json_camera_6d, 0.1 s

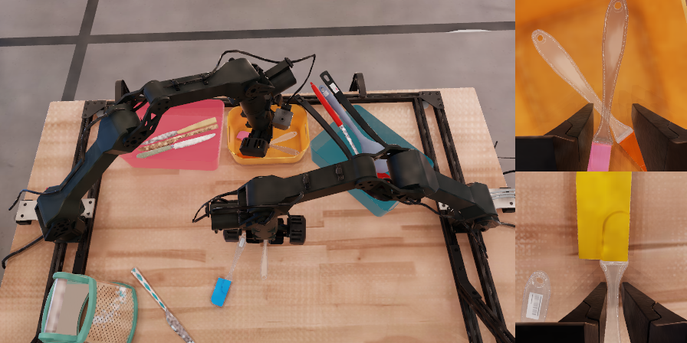R 19 159 914, 4 45 89, 100 3 -6, 8. L 27 -82 1001, 25 49 84, -27 87 -42, 25. Camera 902, -2 -44 -90
{"right": {"position": [0.019, 0.159, 0.914], "rotation": [0.053, -0.892, 0.450, 0.998, 0.028, -0.062], "gripper": 0.008}, "left": {"position": [0.027, -0.082, 1.001], "rotation": [0.928, 0.121, -0.352, -0.273, 0.865, -0.420], "gripper": 0.025}}

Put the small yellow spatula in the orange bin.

{"right": {"position": [0.017, 0.155, 0.906], "rotation": [0.053, -0.891, 0.450, 0.998, 0.029, -0.058], "gripper": 0.000}, "left": {"position": [0.024, -0.088, 0.989], "rotation": [0.925, 0.119, -0.362, -0.273, 0.870, -0.411], "gripper": 0.025}}
